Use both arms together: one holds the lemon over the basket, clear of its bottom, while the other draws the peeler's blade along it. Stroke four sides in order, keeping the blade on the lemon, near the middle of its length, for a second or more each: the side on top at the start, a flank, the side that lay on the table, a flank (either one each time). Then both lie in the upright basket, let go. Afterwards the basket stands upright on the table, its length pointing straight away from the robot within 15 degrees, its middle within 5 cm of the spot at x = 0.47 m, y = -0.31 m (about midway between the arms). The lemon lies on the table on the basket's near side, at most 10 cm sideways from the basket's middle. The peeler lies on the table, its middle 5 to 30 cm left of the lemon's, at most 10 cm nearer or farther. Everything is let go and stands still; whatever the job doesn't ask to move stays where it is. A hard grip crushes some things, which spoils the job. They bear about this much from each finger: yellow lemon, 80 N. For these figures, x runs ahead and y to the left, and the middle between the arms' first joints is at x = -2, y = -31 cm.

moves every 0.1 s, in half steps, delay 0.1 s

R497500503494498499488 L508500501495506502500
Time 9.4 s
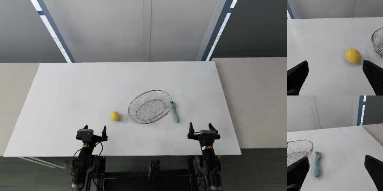C560 R571721335500524597600506499100 L430731334503537593600502495100

R492500508487496499488 L515500505489510504500
R485500520475492498468 L531496513481522509500
R479498528469488495473 L542486523477530512500
R474500541463484495469 L547478538477534512495
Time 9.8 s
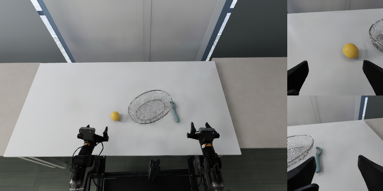C560 R570723336498535594600506500070 L433733334509546588599504488100

R470502550463482495481 L547478547478536510495
R468508554463484495491 L538488543479532508500
R479502539479490498500 L527488538488528503500
R480506537478492499500 L527494538483532504500
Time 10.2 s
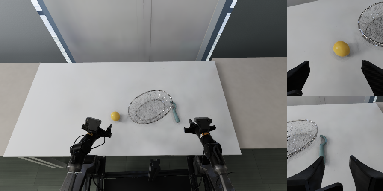C560 R565725342491557582600504508045 L439732339519560578595509470095

R478514541472494499500 L530498541480538502500
R473522547465492500500 L530504546477542503500
R470532548462494501500 L525506548478544499500
R471540546461492499500 L522510549479546498500
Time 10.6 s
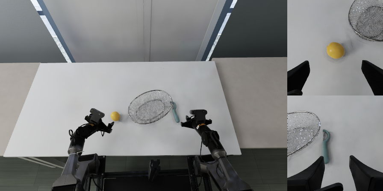C560 R561728349488570571599506511045 L442733345532570564586507450095

R469542547461490499500 L517512551481548494500
R468540549462490497500 L513514549483548493500
R477528534475492498500 L509508534491532492500
R478524530480492496500 L504508526492528492500
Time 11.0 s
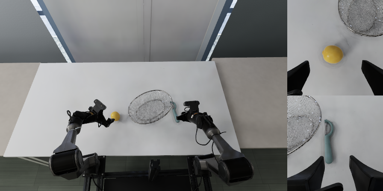C560 R557736357486584552599508514045 L443736353546576545571499430095

R481524529480490496500 L502510525492528492500
R482524531480490496500 L500510526492528492500
R486518522485490495500 L501508518496524494500
R487516516488492497500 L500508511496520494500
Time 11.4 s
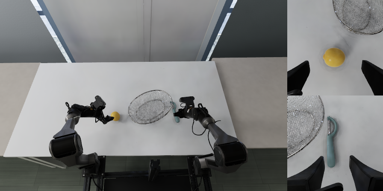C560 R554740361486589542598507518045 L442738357554576535561493421095

R487514514490492498500 L500508509495516496500
R489514515490494498500 L499506508495514496500
R490512513490494498500 L499506508498514495500
R491512511492494499500 L499506506498514495500
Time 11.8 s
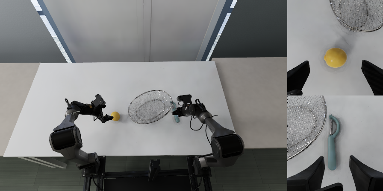C560 R552742364485592537598507521045 L441740359558576529554491417095

R491512511492494499500 L499506506498514495500
R491512511492494499500 L499504506498512495500
R494506508494496498500 L501500503497508497500
R496502505 L502498501497506497500
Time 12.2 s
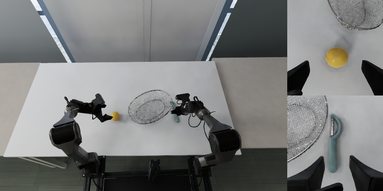C560 R551744365485593533597507522045 L441742360560576525550489414095

R497500501 L503496499
L504496500
L504498500
L503498499
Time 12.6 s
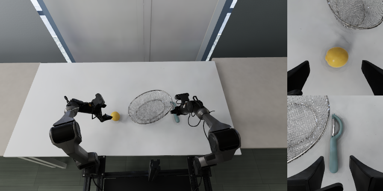C560 R550744365485594532597507523045 L440742360561576524548489413095

L503498499
hold
hold
hold
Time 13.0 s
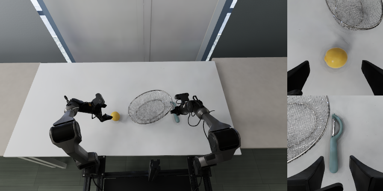C560 R550745365485594531597507524045 L441741360562575523547488413095

hold
R497512501 L506512501501502503500
R494522504 L512524503502506505500
R489540506500502500500 L518546503502510510500
R486552507500504500500 L525562502503512514500
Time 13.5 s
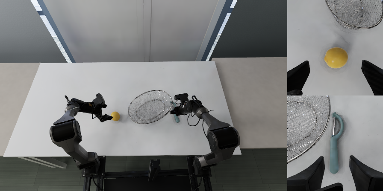C560 R550746365486594530597507524045 L441742360562575522546488412095

R492540503 L522550501502508512500
R496540505 L522546501503504508500
R497540507 L523544503
R494542508 L523544503501502503500
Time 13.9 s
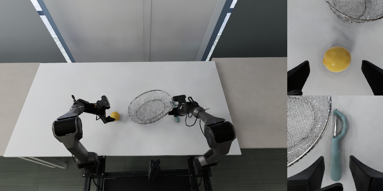C560 R548753366486595529597507523045 L444750361558579519541492409095

R496530505 L517532501
R496524505 L513528499
R498524504 L513526499
R498524504 L513526499
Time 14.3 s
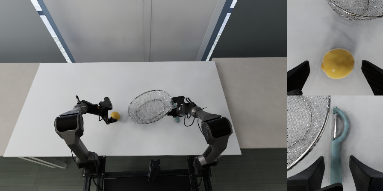C560 R547758368487595530597507522045 L446756361558579519540492409095

R498522504 L513524499
R499516502 L510518498
R499516502 L511518496
R499518502 L511518496
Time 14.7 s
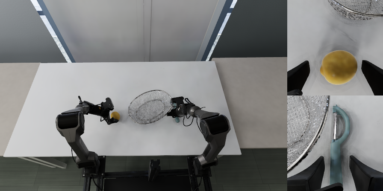C560 R547761368487595530597507522045 L448759362558579519540492409095

R500516500 L509518495498498504500
R500512500 L506514496498498504495
R501506498 L504510495499498502495
R501504498500502500489 L502508494499498502489
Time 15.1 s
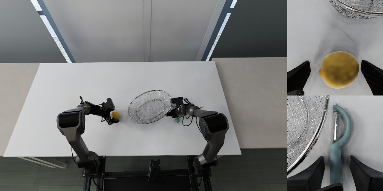C560 R547763369487595530597507522045 L449760362558580519540493408092

R501504498500502500489 L502506494499498502491
R501504498500502500486 L503508493499498502485
R501504498500502500490 L504506495500498500489
R503502499502502501470 L503502499500498500460
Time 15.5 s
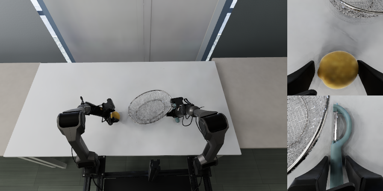C560 R547763369487595530597507522028 L449761362557580519540493409074

R501502498500502500474 L500500500500500500460
R501502498500500500481 L500500500500500500460
R501502498500500500481 L500500500500500500460
R501502498500500500481 L500500500500500500460
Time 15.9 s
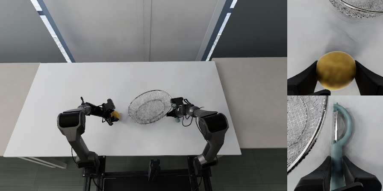C560 R547764369487594530597507522020 L449761361557580519541493409059

L500500500500500500460
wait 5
R502492496 L498492499
R502484494 L494482499
R514466497498498499490 L494460498497500497490
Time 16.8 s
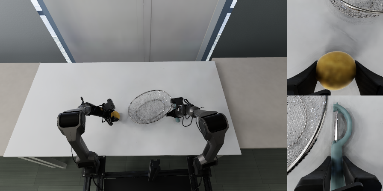C560 R547764369487594531597507521020 L449761361557580519541493409059

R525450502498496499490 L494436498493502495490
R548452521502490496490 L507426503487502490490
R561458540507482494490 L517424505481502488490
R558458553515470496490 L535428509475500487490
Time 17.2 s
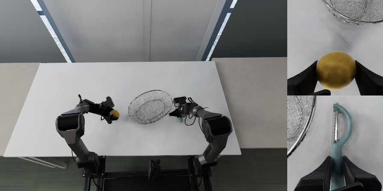C560 R551760367487595527597507522020 L449755361559580515540488409059

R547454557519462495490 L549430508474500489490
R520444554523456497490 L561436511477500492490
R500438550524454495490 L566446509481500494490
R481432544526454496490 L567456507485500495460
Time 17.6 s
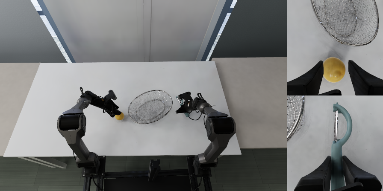C560 R560756374484593532592502539020 L456745363564577506541474412046

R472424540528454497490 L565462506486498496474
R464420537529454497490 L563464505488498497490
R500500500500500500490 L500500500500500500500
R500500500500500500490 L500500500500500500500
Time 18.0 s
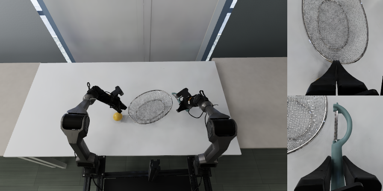C560 R556748378476589538579495562020 L468738364565576501541466415000

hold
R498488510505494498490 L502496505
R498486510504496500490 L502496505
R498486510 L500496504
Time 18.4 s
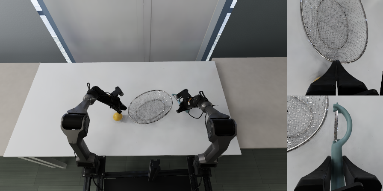C560 R556750377477590536580496560020 L467738364565576501540466415000

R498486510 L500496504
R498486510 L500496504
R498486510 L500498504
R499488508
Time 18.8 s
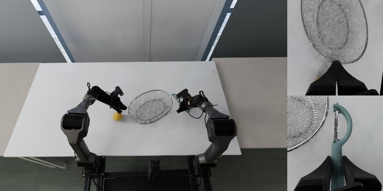C560 R556749377477590537579496561020 L468738364565576501541466415000

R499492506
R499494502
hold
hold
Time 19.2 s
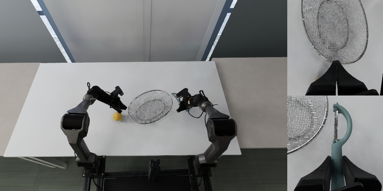C560 R556748378476590537579495561020 L468738364565576501541466415000

hold
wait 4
L490502502503506503532
L481504505508512506532
L464508508515522511540
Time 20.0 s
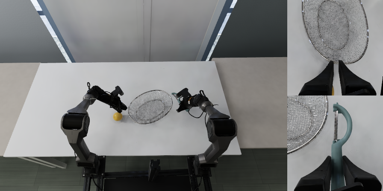C560 R556748378476590537579495561020 L467738365565576501541466415010

L449510508517530516540
L440510509520536519540
L440510507520538519531
L444510504520540519515
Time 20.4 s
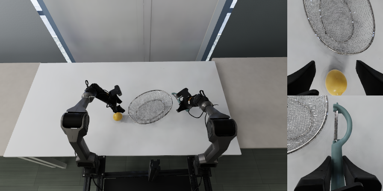C560 R556748378476590537579495561020 L460740368559581501528480406079

L446510503519540521505
L446508503517538521500
L448508504514532517500
L453508504512526514500
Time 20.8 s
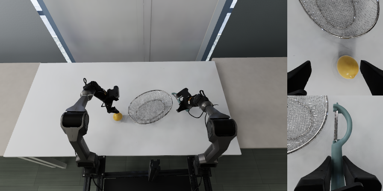C560 R556748378476590537579495561020 L453741370551586499511493401090

L463506499507518509500
L470504498505516509500
L472504499503512508500
L472504499503512508500
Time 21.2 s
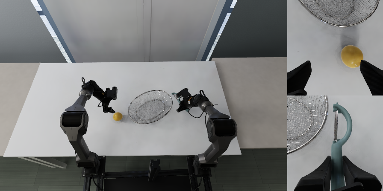C560 R556748378476590537579495561020 L447742372545589500499500400090

L472504499503512508500
L473504497504512506500
L475504498502510505500
L479504498500508504500
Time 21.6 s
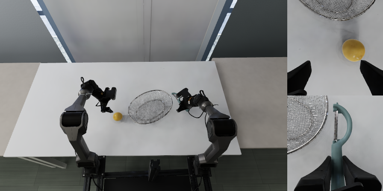C560 R556748378476590537579495561020 L444742373542591500493503400090

L485502495
L489502495
L490502493
L490502493
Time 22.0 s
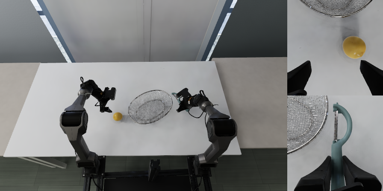C560 R556748378476590537579495561020 L443742373541591500491504401090

L490502493
L492500494
L495500496
hold
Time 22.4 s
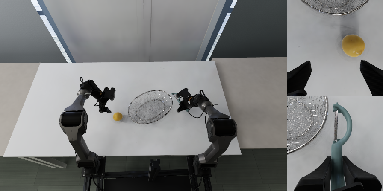C560 R556748378476590537579495561020 L442742373541591499490503401090

hold
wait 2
L508508491499496506500
L514516482498492514500
L526530470500486526500
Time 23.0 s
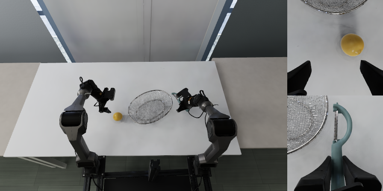C560 R556748378476590537579495561020 L442743372539592498490502400090

L539536460505482533500
L539534460507480538500
L536530463507478540500
L528520471508476543500
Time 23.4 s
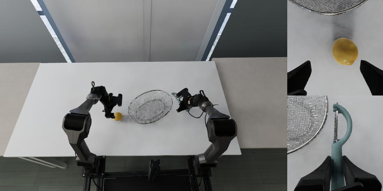C560 R556748378476590537579495561020 L447748366524597499496500400090

L520512474506476542500
L513516484511478540500
L507524490513480536500
L503524493509486524500
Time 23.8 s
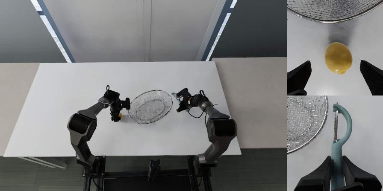C560 R556748378476590537579495561020 L451750361500600503508503400090

L500528496505492513500
L499528497504496506500
L501528498
L503526497
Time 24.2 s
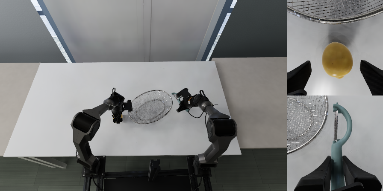C560 R556748378476590537579495561020 L450754360488599506513507401090

L505520498
L505518498
L505520498
L503520497
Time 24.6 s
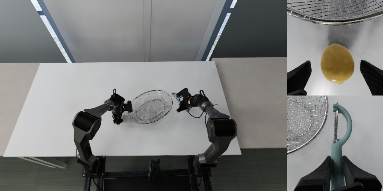C560 R556748378476590537579495561020 L450756360487599506514508401090

L503516497
L505510498
L505506498503502499486
L505506498503502499486
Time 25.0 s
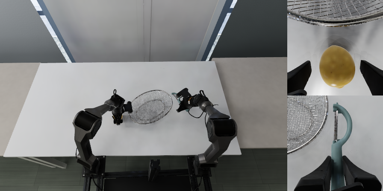C560 R556748378476590537579495561020 L450758360487599506514508401086

L505506498503502499482
L505506498503500499488
L503504497500500500460
L503504499500500500460
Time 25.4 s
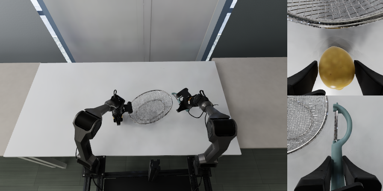C560 R556748378476590537579495561020 L450759360488599507513509401060

L500502500500500500460
L500502500500500500460
L500502500500500500460
L500502500500500500460
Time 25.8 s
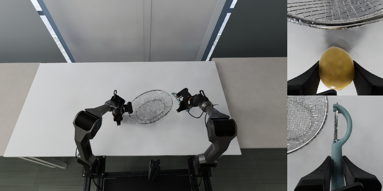C560 R556748378476590537579495561020 L451759360488599507513509401051

L500500500
L500490500502496496490
L497482501504492491490
L495480502506482481490
L494478504510472472490
L492478508512468466490
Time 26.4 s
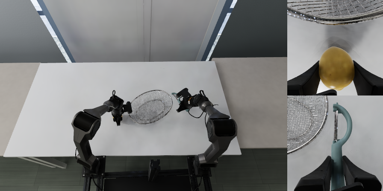C560 R556748378476590537579495561020 L450759359491599508519509402051

L494480513516466463490
L494482515516466463490
L495482515516466463490
L495482515516466463490
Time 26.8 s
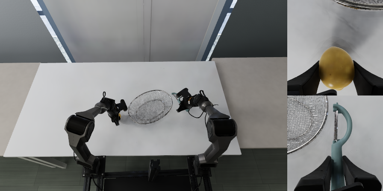C560 R556748378476590537579495561020 L449758359507599513538509408051

L495482517518466464490
L494484519518464464490
L491484520520464465490
L491484520520464465490
